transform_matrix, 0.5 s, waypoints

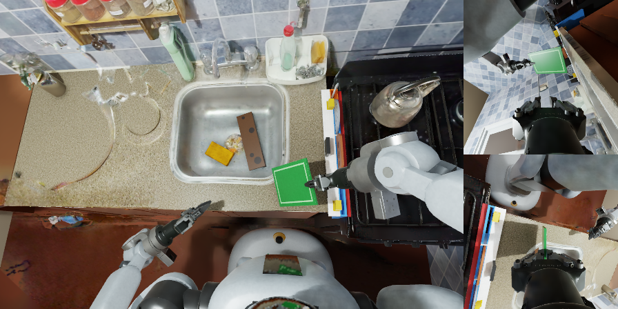R 277 -75 585, 3 49 -87, -26 84 47, 6. L 225 216 518, 52 -81 26, 50 5 -87, 22. Camera 148 7 1363, 26 16 -95, 3 -99 -16
right matrix: -0.965 -0.261 0.030 0.277 -0.213 0.843 0.495 -0.075 -0.154 0.471 -0.869 0.585; gripper: 0.006
left matrix: -0.693 0.498 0.521 0.225 -0.578 0.047 -0.814 0.216 -0.430 -0.866 0.256 0.518; gripper: 0.022

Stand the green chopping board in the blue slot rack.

right matrix: -0.998 -0.004 0.059 0.258 -0.003 1.000 0.005 -0.195 -0.059 0.005 -0.998 0.617; gripper: 0.000
left matrix: -0.694 0.497 0.521 0.225 -0.579 0.045 -0.814 0.216 -0.428 -0.867 0.256 0.518
